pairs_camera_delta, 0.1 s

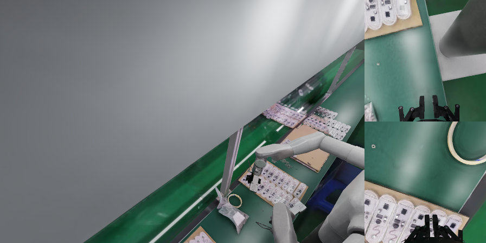R 457 413 1221, 1 79 62, -91 -25 34, 5. L 500 569 972, 29 63 72, 51 54 -67, 15. Camera 1139, 0 -78 -62

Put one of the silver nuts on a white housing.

R: position x=+35 y=-43 z=+44 rotation rx=+0.4 ry=+7.7 rz=+6.4 grip=-4 | L: rotation rx=+0.1 ry=+0.0 rz=-0.1 grip=-1
